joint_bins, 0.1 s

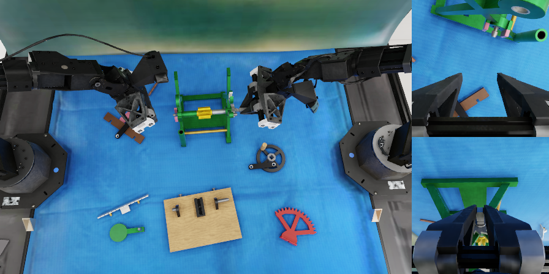R joints -28 -1 41 33 28 123, 130 -116 86, -2 48 -88, -100 -5 0, 8. L joints 23 -6 37 -10 37 9, 121 131 108, 5 -38 -93, -93 -35 9, 42. Camera -207 3 771, 36 -1 -93, -3 -100 0

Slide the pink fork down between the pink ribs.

128 128 128 128 128 128 0 128 128 130 135 131 111 153
